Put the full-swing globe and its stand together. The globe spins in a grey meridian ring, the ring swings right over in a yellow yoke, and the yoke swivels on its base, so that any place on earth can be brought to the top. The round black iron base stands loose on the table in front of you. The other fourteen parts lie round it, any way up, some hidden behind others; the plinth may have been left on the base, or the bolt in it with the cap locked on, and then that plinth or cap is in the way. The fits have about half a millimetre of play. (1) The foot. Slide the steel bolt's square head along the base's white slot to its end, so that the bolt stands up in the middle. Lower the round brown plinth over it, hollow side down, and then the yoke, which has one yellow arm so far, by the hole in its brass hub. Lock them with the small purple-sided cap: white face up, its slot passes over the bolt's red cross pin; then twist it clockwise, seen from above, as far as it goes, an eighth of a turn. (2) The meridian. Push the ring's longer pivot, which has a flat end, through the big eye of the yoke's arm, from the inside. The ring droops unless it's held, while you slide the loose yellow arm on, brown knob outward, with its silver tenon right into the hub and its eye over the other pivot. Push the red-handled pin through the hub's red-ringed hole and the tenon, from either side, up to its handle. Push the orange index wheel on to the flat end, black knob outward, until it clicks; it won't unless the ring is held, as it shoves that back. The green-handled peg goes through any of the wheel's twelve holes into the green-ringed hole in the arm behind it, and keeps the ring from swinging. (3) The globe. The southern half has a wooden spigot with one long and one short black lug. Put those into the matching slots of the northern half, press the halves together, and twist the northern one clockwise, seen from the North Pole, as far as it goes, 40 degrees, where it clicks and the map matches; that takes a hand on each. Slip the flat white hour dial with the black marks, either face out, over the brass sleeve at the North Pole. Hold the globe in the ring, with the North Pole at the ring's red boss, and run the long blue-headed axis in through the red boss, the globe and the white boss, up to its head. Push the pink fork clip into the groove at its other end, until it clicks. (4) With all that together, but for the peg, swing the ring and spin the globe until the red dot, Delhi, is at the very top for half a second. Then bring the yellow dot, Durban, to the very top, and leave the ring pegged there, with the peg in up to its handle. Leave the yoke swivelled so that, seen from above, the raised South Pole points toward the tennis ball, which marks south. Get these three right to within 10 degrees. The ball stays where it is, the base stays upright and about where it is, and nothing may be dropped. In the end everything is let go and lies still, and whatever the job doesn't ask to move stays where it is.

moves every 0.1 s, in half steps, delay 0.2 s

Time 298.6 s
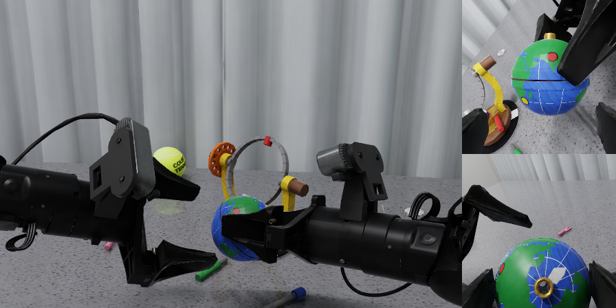C519 R503570393417512555556532577072 L491570391587534536515550415084

L505494493
L502498498
hold
hold
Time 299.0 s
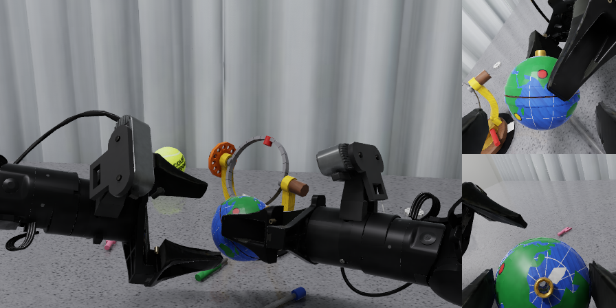C519 R503570393417512555556532577072 L493568388589532532512551415084

hold
hold
hold
hold
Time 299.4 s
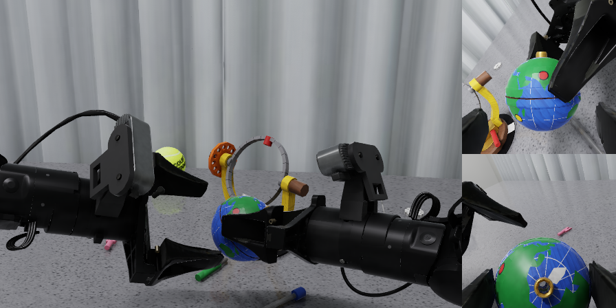C519 R503570393417512555556532577072 L493568389590531532513551415084

L515508504
L527512508
L525508507
L527498508
